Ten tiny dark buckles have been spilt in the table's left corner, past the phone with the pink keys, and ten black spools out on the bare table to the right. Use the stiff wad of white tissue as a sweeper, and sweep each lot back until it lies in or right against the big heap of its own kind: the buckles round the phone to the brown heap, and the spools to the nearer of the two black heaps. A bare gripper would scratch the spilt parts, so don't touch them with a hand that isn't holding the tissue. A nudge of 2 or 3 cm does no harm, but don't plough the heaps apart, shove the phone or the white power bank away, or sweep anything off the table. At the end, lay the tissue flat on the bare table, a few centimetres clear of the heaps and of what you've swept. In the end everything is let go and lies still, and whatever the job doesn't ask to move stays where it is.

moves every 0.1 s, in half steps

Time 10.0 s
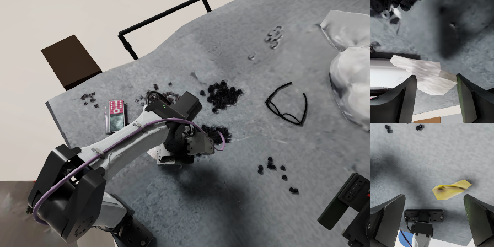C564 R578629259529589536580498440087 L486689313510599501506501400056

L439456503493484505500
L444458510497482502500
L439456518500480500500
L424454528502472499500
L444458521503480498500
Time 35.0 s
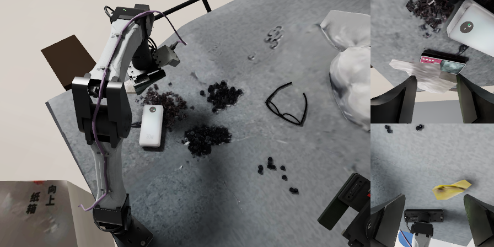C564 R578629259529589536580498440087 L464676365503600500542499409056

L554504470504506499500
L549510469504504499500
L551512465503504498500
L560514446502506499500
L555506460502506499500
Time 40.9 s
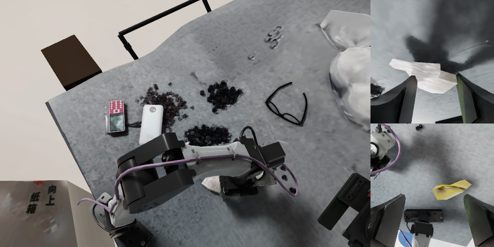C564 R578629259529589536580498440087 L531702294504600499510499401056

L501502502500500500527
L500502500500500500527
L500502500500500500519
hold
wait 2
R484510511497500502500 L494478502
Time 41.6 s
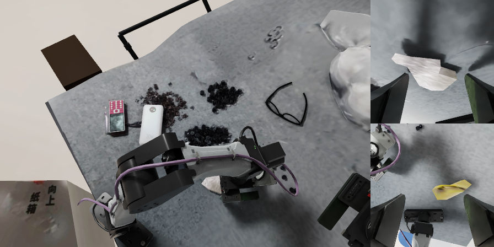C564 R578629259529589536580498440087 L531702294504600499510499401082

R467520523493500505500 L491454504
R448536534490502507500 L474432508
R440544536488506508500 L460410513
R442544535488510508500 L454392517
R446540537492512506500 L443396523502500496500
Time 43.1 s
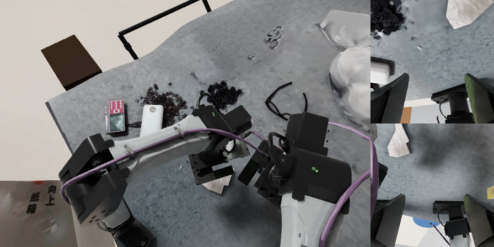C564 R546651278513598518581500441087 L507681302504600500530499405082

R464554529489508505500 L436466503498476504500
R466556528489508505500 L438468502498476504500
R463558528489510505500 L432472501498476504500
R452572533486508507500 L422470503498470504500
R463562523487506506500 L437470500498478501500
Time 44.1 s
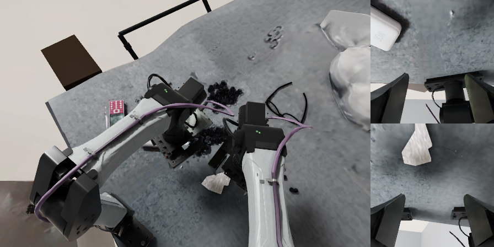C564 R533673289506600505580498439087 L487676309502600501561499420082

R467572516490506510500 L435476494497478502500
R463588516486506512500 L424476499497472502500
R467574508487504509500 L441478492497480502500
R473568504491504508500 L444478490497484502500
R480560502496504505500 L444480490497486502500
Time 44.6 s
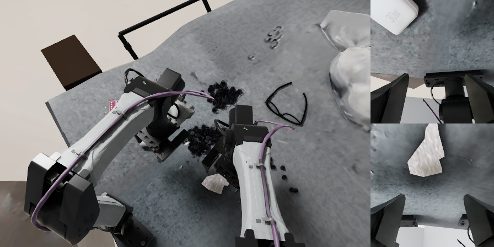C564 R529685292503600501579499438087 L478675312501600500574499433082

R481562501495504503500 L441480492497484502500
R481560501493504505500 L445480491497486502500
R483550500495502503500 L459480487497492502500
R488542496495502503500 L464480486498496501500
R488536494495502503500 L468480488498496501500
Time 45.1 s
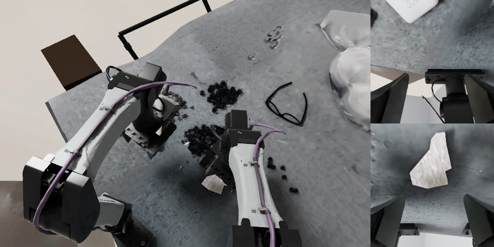C564 R527692294502600502579500438087 L470674314501600499581499442082

R489536491492502503500 L468480488
R489536488491502504500 L470478489498498501500
R488536486491502504500 L472478488498498501500
R488536486491502504500 L470478489498496501500
R490532485492502503500 L476478490
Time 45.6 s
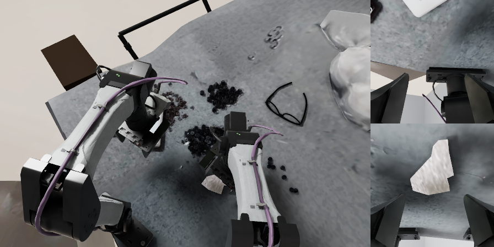C564 R527695295502600502579500438087 L466674315501600498585499447082

R490528485492502503500 L480478489
R490522485491502504500 L488478489
R488518486491502504500 L488478489
R490518485491502504500 L490478490
R490518485491502504500 L490478490
R490516485492502503500 L490478490
R490516485492502503500 L490478490
R490516485491502504500 L490478490
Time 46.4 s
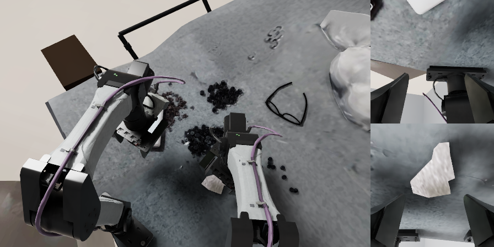C564 R527696295502600503579500438087 L465674314500600497585498447082

R489516484489502502500 L490480492
R489516484489502502500 L493482497
R490516482489502502500 L497488499
R490516482489502502500 L498492501
R491516484489502502500 L499494503
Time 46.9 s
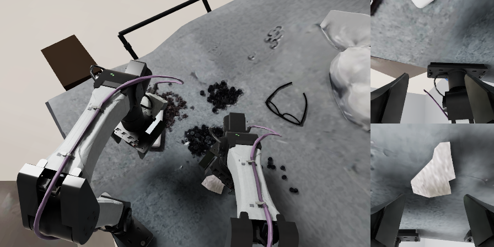C564 R527696295502600503579500438087 L464672313500600497584498446082

R491516484489502502500 L499494503
R491516484489502502500 L499494503
R491516484489502502500 L499494503
R491516484489502502500 L499494503
R491512484492502503500 L499494503
R493506486494502502500 L501494504
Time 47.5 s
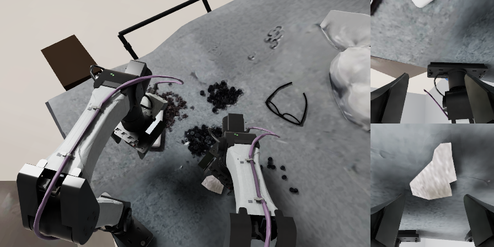C564 R526698294501600501578499438087 L464672313500600497584498446082

R496502488 L501496504
R496502488 L499496503
R498502489
R496502488
R498502489
R498502489
R496506491494500502495
R494510495494500502495
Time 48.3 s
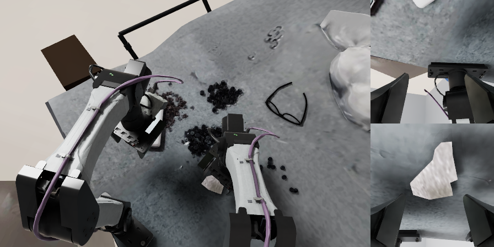C564 R526699294501600500578499437084 L464672313500600498584499446082

R492512496494498502500
R492512498
R492512503497498502500
R493510505
R495512506
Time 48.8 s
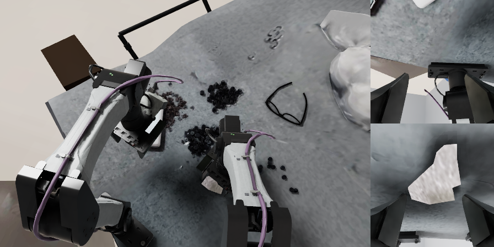C564 R525702293501600496578497438083 L464672313500600498584499446082

R497512509
R497510509
R498512508
R499516506
R498520504
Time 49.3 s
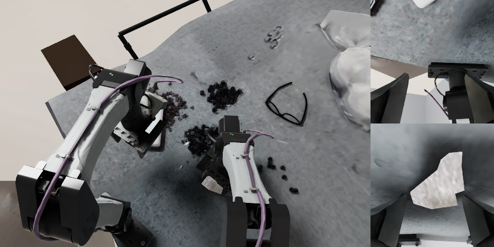C564 R525703294501600497579498438083 L464672313500600498584499446082

R498522501
R499526498
R501532497
R500500500
R500500500500500500500
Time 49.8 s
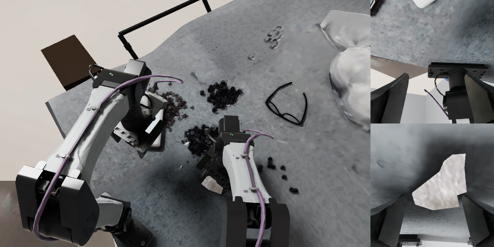C564 R524704295500600498579499438082 L464672313500600498584499446082

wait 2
R501502504502500499495
R501502504502500499495
R499502503502500499490
R501502502500500500490
R501502502500500500490
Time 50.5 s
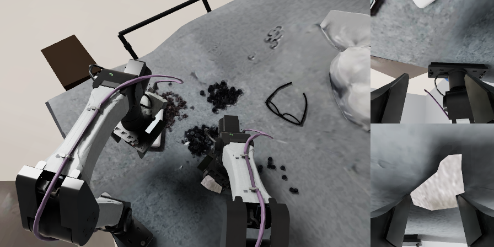C564 R524704295500600498579499438069 L464672313500600498584499446082

R501502502500500500490
R501500502500500500490
R501500502502500499490
R503500501500500500495
R501500502500500500495
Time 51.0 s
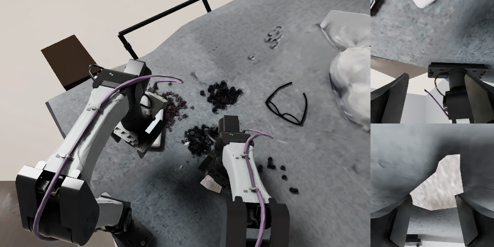C564 R524704295500600498579499438065 L464672313500600498584499446082

R501500502502500499495
R503500501502500499505
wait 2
R506476501
R507450500
R534412496500488500500
R560374492499476498500
R580376486500468500500
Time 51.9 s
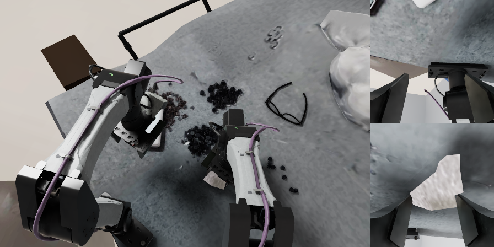C564 R526698297499600498580499441065 L464672313500600498584499446082

R592390471499464498500
R587410457494460499500
R563430461494464499500
R565438467496462498500
R573444469499460498500
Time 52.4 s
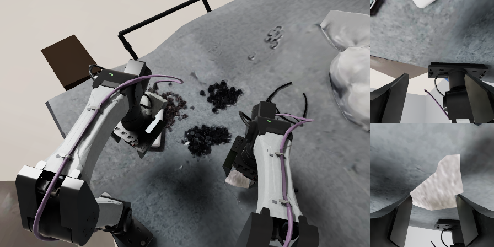C564 R543687295499600497590499456065 L464672313500600498584499446082

R590446469499460498500
R576452472499468498500
R576460472498466497500
R576468472496460498500
R589472470495458496500
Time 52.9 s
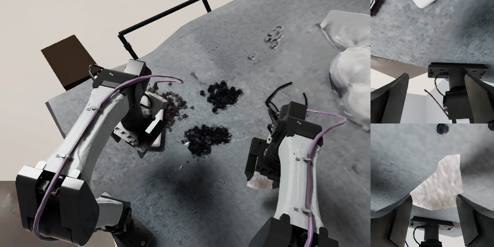C564 R557682292500600499596500472065 L464672313500600498584499446082

R577476474495466496500
R580486472493466497500
R580490472492462498500
R593490472492458498500
R577488474492466498500
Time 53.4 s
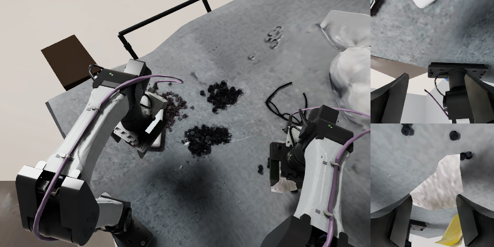C564 R571682291501600500599499488065 L464672313500600498584499446082

R577490471491464497500
R577494471491462497500
R589496470493458497500
R574496471493466497500
R577500471493466497500
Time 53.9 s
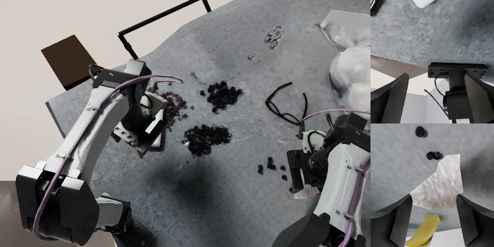C564 R588683287502600499600498506065 L464672313500600498584499446082

R572504477493464497500
R571508480493464497500
R567508478493468497500
R555502481495474496500
R544502489497480495500
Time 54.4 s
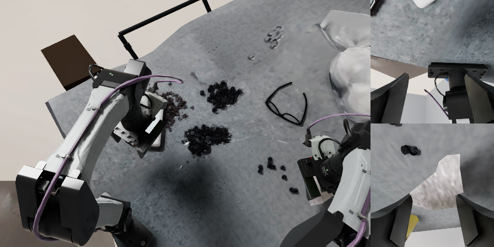C564 R598687285502600498598499521065 L464672313500600498584499446082

R533504492498484497500
R533508494498488497500
R533510494499492496500
R534508496501492494500
R533508499503494493500
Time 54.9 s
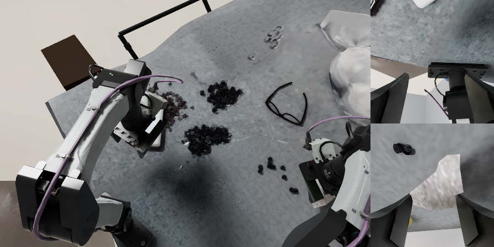C564 R600690284501600497597500526065 L464672313500600498584499446082

R529510497501494494500
R527512496499494496500
R522510492498494497500
R519506492498496497500
R516502491498496497500
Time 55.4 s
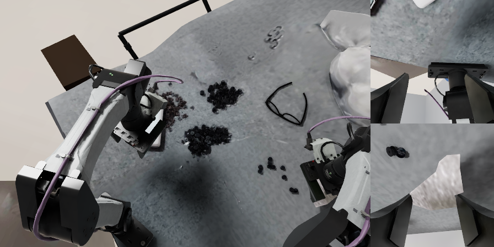C564 R602691285502600498596498527065 L464672313500600498584499446082

R516502491
R515502490
R515502490
R515502490
R515502490
R515502490
R513502491
R510502493
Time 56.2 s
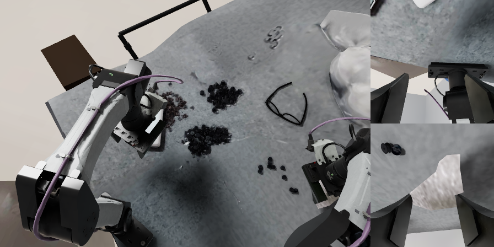C564 R603691284503600497596498528065 L464672313500600498584499446082

R503500498
hold
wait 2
R495514506500486500500
R486530512502472499500
R484548511503462501500
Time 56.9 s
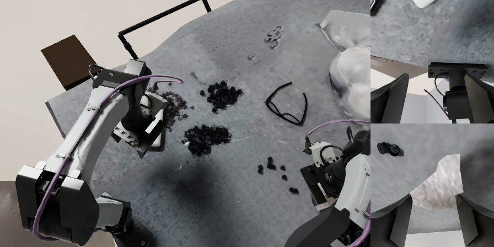C564 R603695283502600496594499534065 L464672313500600498584499446082

R485552513504456499500
R496532522508466497500
R503522525511476495500
R505518525511486495500
R500526517508492497500
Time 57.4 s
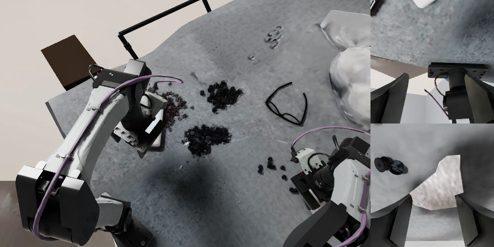C564 R603704283503600496588499548065 L464672313500600498584499446082

R497526514506494498500
R494532512504496499500
R479526515
R465520519504500499500
R445512523
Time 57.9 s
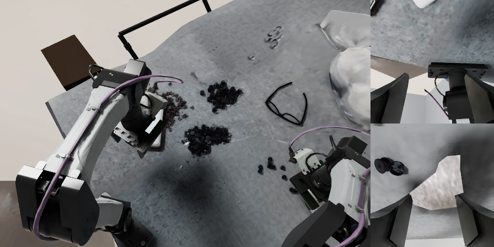C564 R603704283507600496587496550065 L464672313500600498584499446082

R426506529507506503500
R405504534510508508500
R391502539510510510500
R387502537511512512500
R389502533511516512500
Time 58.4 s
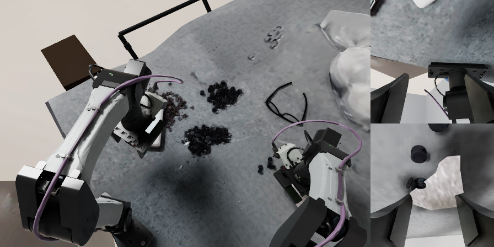C564 R591703288511599495586493550065 L464672313500600498584499446082

R391504529509516513500
R391506529509518513500
R390508530507516514500
R387512530507516514500
R386510532507516514500
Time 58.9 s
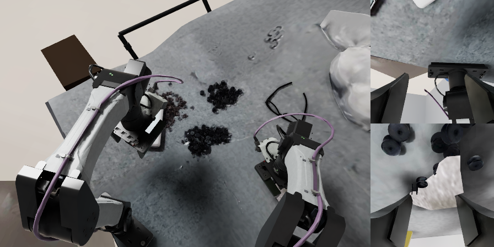C564 R579703291512599495588492547065 L464672313500600498584499446082

R383508532507516517500
R383508532507518517500
R382506533505518518500
R383506532504520519500
R385500533501520519500
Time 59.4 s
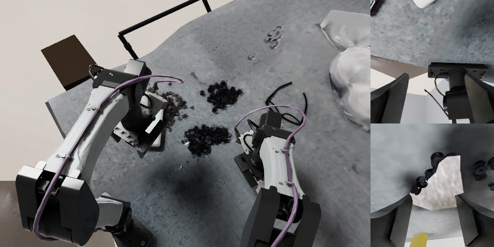C564 R562703298511599496590491543065 L464672313500600498584499446082

R391500532497522517500
R398502524493524515500
R403506521494528512500
R406504519492530510500
R405500522492532510500
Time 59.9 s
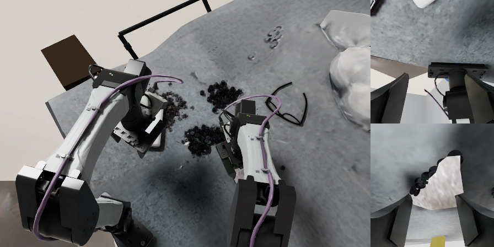C564 R547703306509600495594493535065 L464672313500600498584499446082

R405498524493534507500
R405494524493538507500
R407492523493540507500
R416492519492542506500
R424496513490544507500
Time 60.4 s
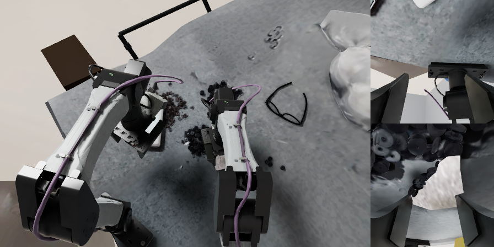C564 R533703314507600495598494518065 L464672313500600498584499446082

R436498505489542505500
R443502503489540505500
R459480490491530504500
R470454482492520506500
R483412475492510506500
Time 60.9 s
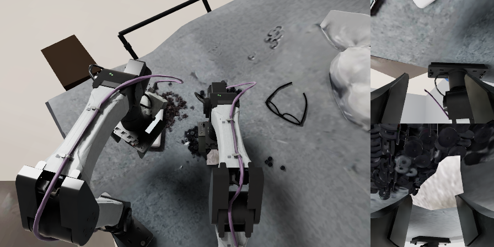C564 R528703317507600493600494502065 L464672313500600498584499446082

R494376477493502505500
R523362474496492505500
R547366463492480506500
R570396447488476504500
R581416442491476504500
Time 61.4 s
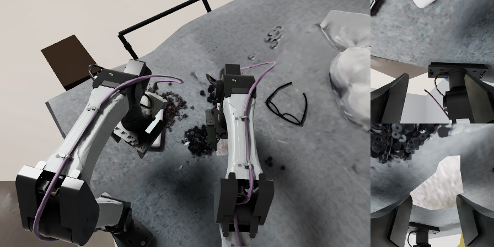C564 R536684318506600496599494509065 L464672313500600498584499446082

R579438435488474504500
R547440448493478505500
R547440463499478503500
R554444465502476503500
R570450464501474502500
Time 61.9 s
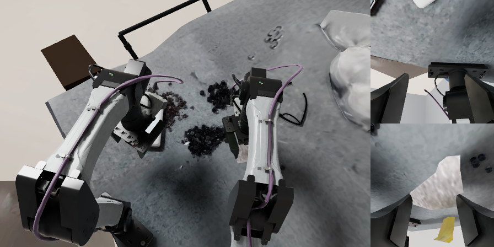C564 R549682313505600492598497521065 L464672313500600498584499446082

R556456469501482502500
R562460474504480502500
R565464477506476501500
R576466479507474500500
R557466487509480499500
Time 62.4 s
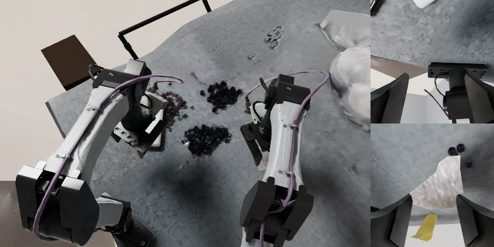C564 R562682309504599490595500530065 L464672313500600498584499446082

R564468490512480499500
R566472491512476499500
R578474490512474499500
R560474492511480498500
R560480492511480498500
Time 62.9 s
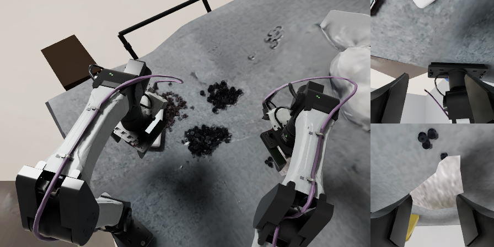C564 R578684306504600492592500540065 L464672313500600498584499446082

R555488496509478499500
R554492497509478499500
R552496498507480500500
R542500498507484500500
R531508503504486499500
